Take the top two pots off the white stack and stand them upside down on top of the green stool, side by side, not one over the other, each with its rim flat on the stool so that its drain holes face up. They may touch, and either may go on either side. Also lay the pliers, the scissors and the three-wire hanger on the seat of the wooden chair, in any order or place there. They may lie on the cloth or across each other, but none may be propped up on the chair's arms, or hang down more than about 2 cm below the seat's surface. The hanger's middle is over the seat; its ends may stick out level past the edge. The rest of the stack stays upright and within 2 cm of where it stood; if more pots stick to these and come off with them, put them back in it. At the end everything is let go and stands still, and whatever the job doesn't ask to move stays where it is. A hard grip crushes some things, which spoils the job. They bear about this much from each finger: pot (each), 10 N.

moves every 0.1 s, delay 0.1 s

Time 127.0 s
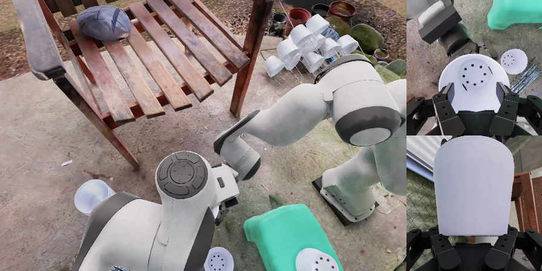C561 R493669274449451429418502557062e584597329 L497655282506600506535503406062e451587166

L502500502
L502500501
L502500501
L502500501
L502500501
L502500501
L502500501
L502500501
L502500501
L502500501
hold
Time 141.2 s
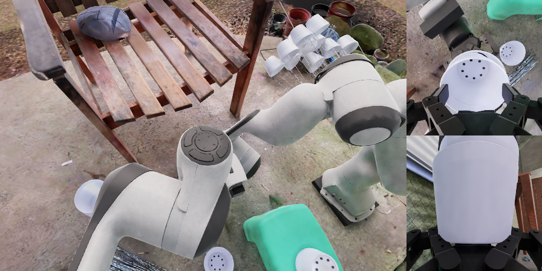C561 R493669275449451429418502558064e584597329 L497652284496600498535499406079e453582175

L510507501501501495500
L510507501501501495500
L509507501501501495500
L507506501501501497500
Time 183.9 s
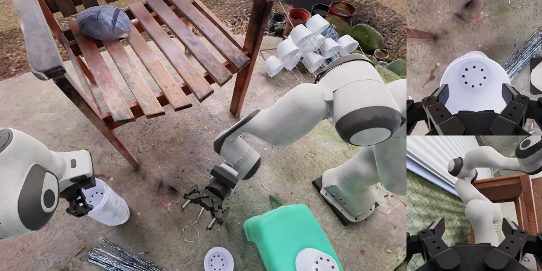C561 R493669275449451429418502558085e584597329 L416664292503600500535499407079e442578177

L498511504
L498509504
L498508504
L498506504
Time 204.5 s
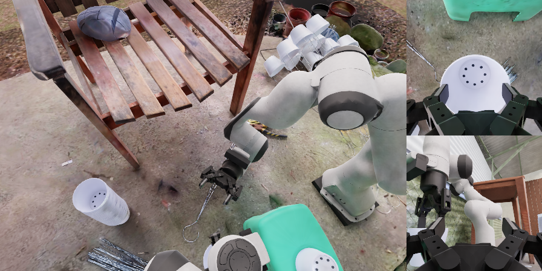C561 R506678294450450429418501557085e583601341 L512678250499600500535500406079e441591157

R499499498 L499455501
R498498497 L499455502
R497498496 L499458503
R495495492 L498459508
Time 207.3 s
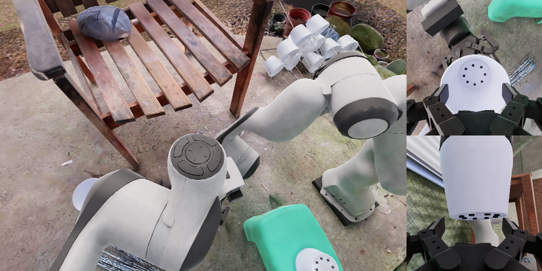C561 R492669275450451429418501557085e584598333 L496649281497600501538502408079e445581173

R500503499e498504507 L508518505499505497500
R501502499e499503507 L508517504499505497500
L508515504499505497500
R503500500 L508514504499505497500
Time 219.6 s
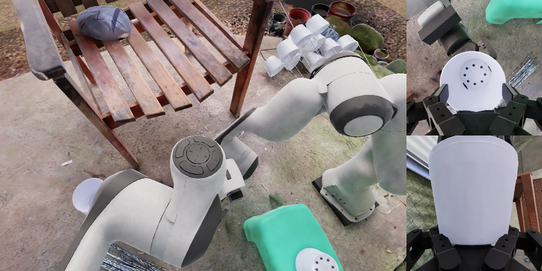C561 R492670274450450429418501557062e583599335 L498654283500600500534500406079e445580175

hold
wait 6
L501498500
L501497500
L501495501500500500500
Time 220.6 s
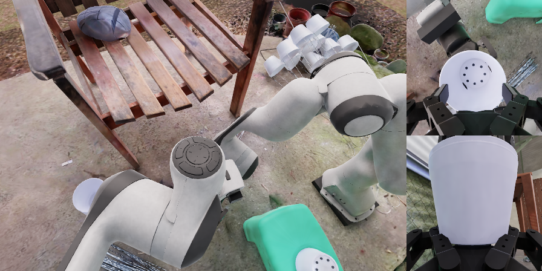C561 R492670274450450429418501557062e583599335 L498654282500600500534500406079e445580175

L501493502498500501500
L502493503497500502483
L503492504495500503483
L505493504493499503484
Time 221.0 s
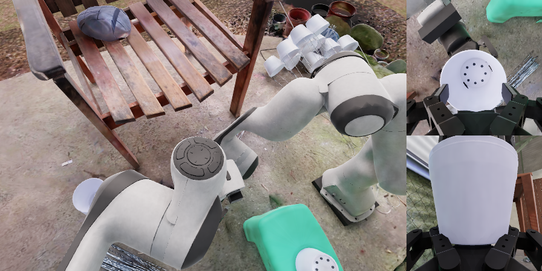C561 R492670274450451429418501557062e583599335 L497653282498600500533501406063e445580175

L506494507491499503500
L507496508491499503500
L507497509491499502500
L507498508493499501500
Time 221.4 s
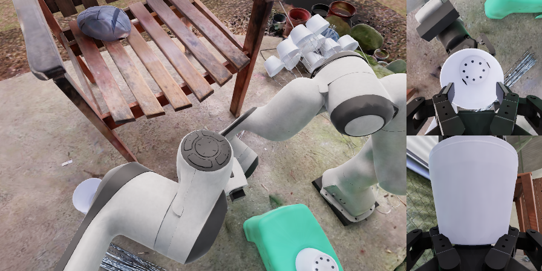C561 R492670274450451429418501557062e583599335 L497652283495600497533499406062e446579178

L507498506494499501500
L506498505495499501500
L505498504496498501500
L505498504497499500500
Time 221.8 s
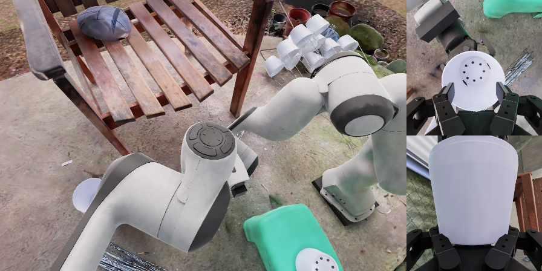C561 R492670274450451429418501557062e583599335 L498651283494600494534496406062e446577181

L503499503
L501500502
hold
hold
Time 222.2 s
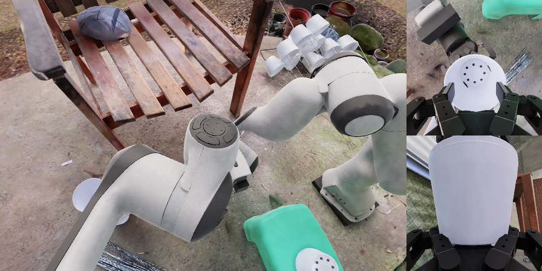C561 R492669274450450429418501557062e583599335 L499651285495599491534494406062e447576184

hold
hold
hold
hold
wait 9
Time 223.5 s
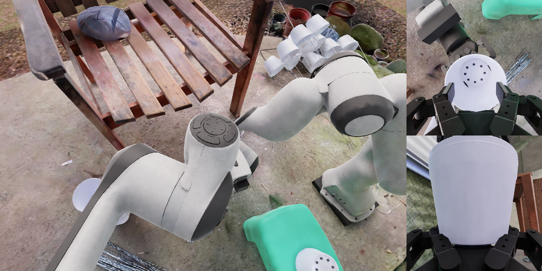C561 R492669274450450429418501557062e583599335 L499651285495600492534494406062e447576184

L499501499
L499502499
L499502499
hold
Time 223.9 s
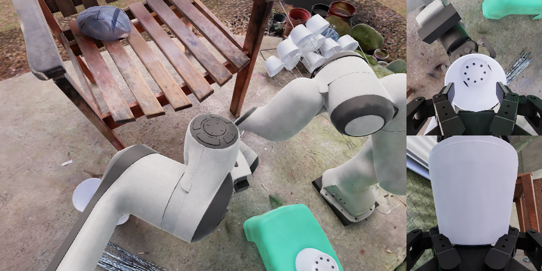C561 R492669274450450429418501557062e583599335 L499651284494600492534494406062e447576184

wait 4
L501501500
L501503500
L501506500
L501508500
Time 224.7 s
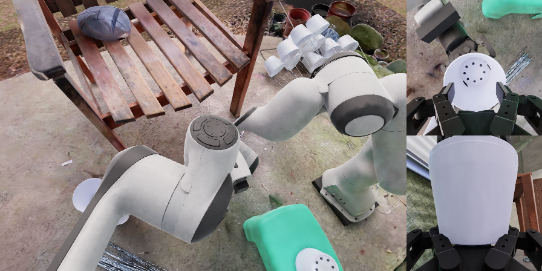C561 R492669274450450429418501557062e583599335 L499651284494599492534494406062e447576184

L501508500
L502509501500500500500
L503510502
L503508503
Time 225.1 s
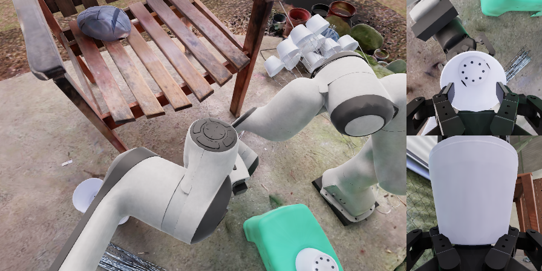C561 R492669274450450429418501557062e583599335 L498654283493599490534493406062e446576183

L503508504
L503507504
L504506504
L504506504
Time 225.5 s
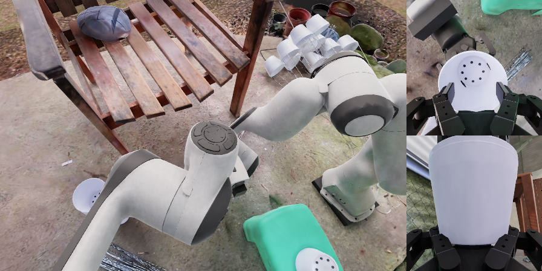C561 R492669274450450429418501557062e583599335 L498655283493599490534493406062e447576183

L505504504
L505504504
L505503504
L505503504
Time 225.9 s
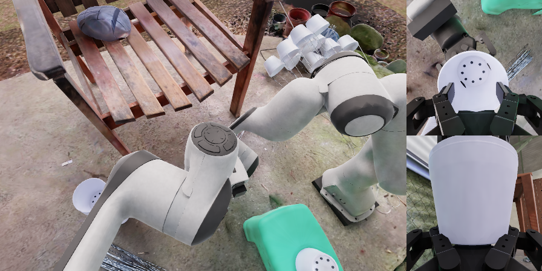C561 R492669274450450429418501557062e583599335 L498656283493599491534494406062e447576183

L504502503
L503502502
L503501502
L502501501
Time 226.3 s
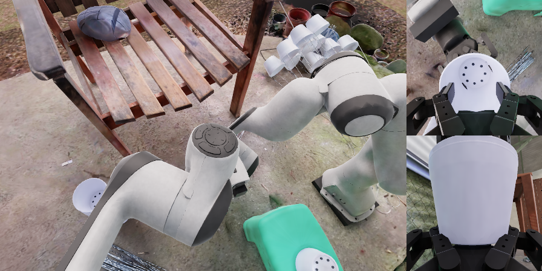C561 R492669274450450429418501557062e583599335 L498656283493599492534495406062e447576183

L502501501
L502501501
L502501501
L502501500
L502500500
L502499500
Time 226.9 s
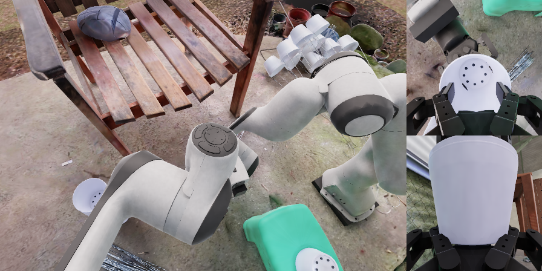C561 R492669274450450429418501557062e583599335 L498657284493599491534494406062e447576184

L502499500
L501498500
hold
hold
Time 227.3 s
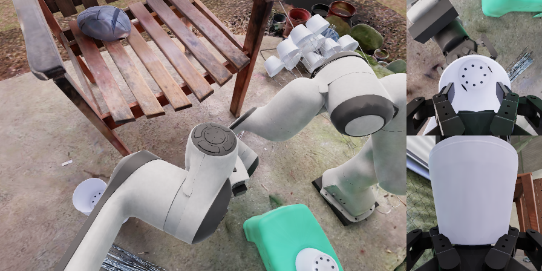C561 R492669274450450429418501557062e583599335 L499656284494599491534494406062e447576184

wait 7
L500499500
L500498500
L500497500
L500496500
L499497500499500500511
L499498499499500500511
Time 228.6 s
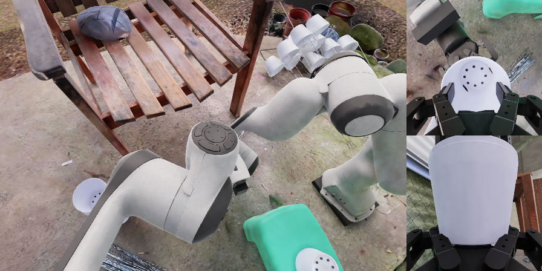C561 R492669274450450429418501557062e583599335 L499655284494600492534494406062e447576184

L499499499499500500511
L499499498
L499499498
L499499498
L499499499
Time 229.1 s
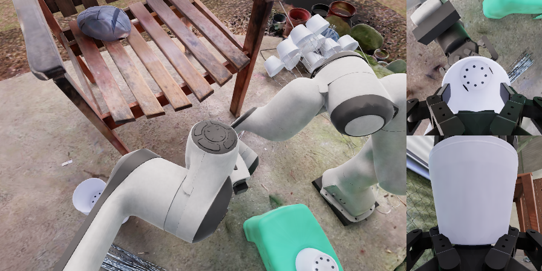C561 R492669274450450429418501557062e583599335 L499655284494599492534494406073e447576184

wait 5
L499500500
L500501500
L500502499
L500502499
L500502499
L500502499
L500502499
L500502499
L500502499
L500502499
L500502499
L500502499
L500502499
hold
hold
hold
hold
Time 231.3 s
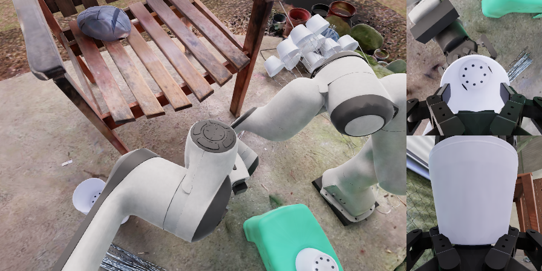C561 R492669274450450429418501557062e583599335 L499656284494599491534493406073e447576184

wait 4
L500501501
hold
L500502501
hold
hold
hold
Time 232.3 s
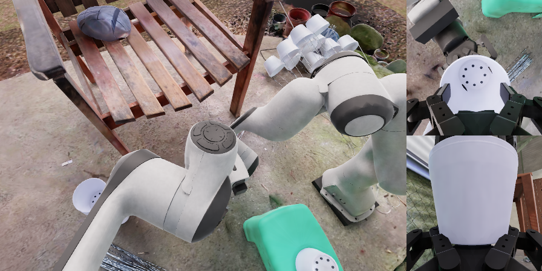C561 R492669274450450429418501557062e583599335 L499656284494599491534493406073e447576184

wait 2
L500500500500500500507
L500500500500500500507
L500500500500500500507
hold
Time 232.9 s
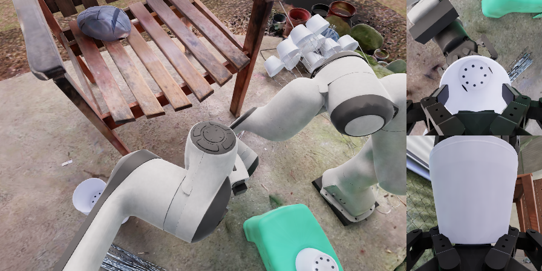C561 R492669274451450429418500557062e583599335 L499656284494599491534493406080e447576184

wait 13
L500498500
L500497500
L500497500
L500496500
L500496501
L500496501
L500495501
L500495501
L500495501
L500495501
R501496500 L498499499
R501495500 L496503497
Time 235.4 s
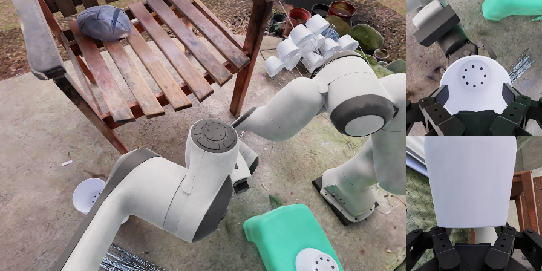C561 R492671274450452428418501557062e583599335 L500654285495600492534494406080e447576184

R501495500 L496505497
R501495500 L496504498
R501495500 L497504500
R500497500 L497504500
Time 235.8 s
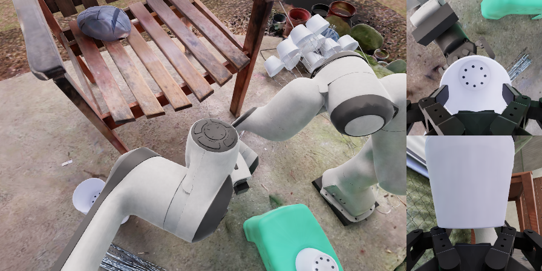C561 R492670274450451428418501557062e583599335 L500654284495599491534493406080e447576184

R500498500 L497503500
L498503501
L499502501
hold
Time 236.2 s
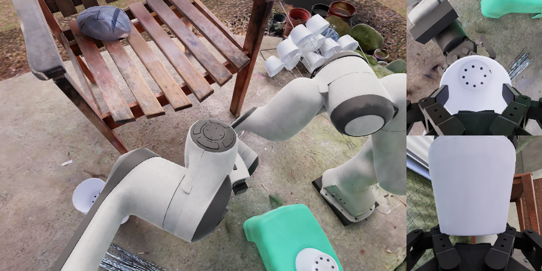C561 R492669274450450429418500557062e583599335 L499655284495599490534493406080e447576184

hold
hold
hold
hold
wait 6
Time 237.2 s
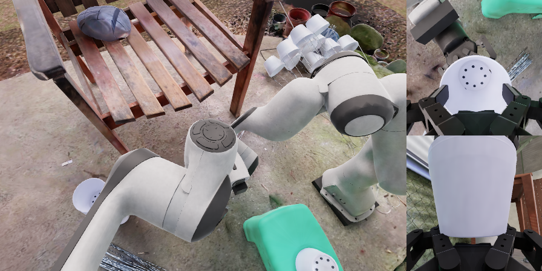C561 R492669274451450429418500557062e583599335 L499655284495599491534493406080e447576184

hold
R500501500500501500505
R500501500500501500505
R500500500500501500505
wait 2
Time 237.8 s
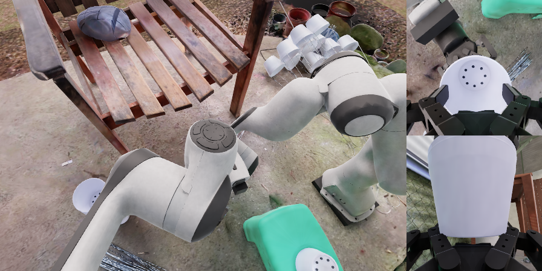C561 R492669274451450429418500557067e583599335 L499655284495599491534493406080e447576184

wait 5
R500501500500500500490
R500501500500500500490
R500501500500500500491
hold
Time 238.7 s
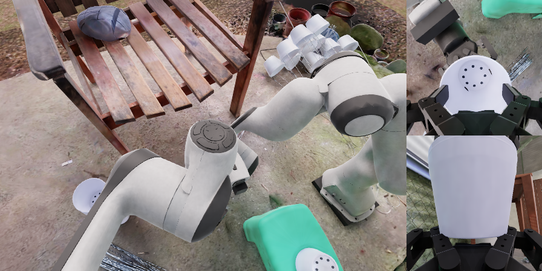C561 R492669274451450429418500557058e583599335 L499655284495599491534493406080e447576184

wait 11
L500499500
hold
L500498500
hold
L500498500
L500498500
L500497500
L500497500
L500497500
L500497500
L500497500
L500497500
L500497500
L500497500
L500498500
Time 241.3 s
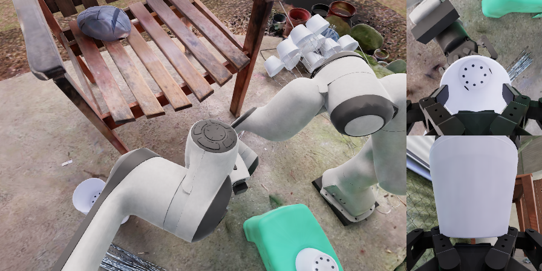C561 R492669274451450429418500557058e583599335 L499655284494599491534493406080e447576184

L501498500
hold
hold
hold
hold
